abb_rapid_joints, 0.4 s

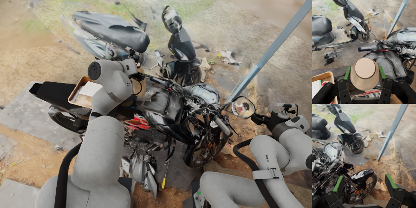R joints -9 -70 -37 -173 -4 159 -38, 354 -495 1199, 85 0 -53, 3 -100 4, 91. L joints 28 -36 -37 -139 -62 143 61, 531 143 1247, 64 -35 -68, -50 -86 -3, 62. Camera -120 23 1950, 54 2 -84, 6 -100 2
T_ROB_R: MoveAbsJ [-8.6,-69.6,-37.4,-172.9,-3.9,158.6,-37.8], vmax, fine, tool0;
T_ROB_R: g_MoveTo 90.8;
T_ROB_L: MoveAbsJ [28.0,-36.0,-36.7,-139.1,-62.0,142.7,61.4], vmax, fine, tool0;
T_ROB_L: g_MoveTo 62.0;

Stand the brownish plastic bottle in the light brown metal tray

T_ROB_L: MoveAbsJ [29.7,-36.6,-29.3,-139.8,-57.0,137.0,66.2], vmax, fine, tool0;
T_ROB_L: g_MoveTo 21.7;
